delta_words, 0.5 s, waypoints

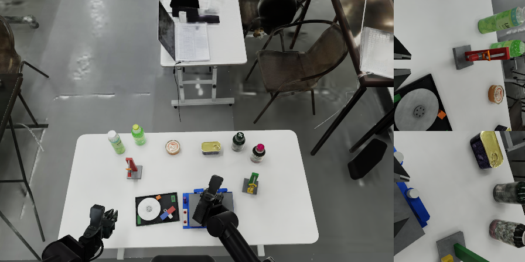R 78 1322 424, 28 78 55, 90 -1 -45, 38. L -361 1286 322, 19 67 72, 97 0 -26, 12. Camera 1437, 0 87 49, 100 0 0

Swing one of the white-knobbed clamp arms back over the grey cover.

R right 6 up 4 away 28 tipaway 2 cw 16 close 5 L right 0 tipaway 0 open 1
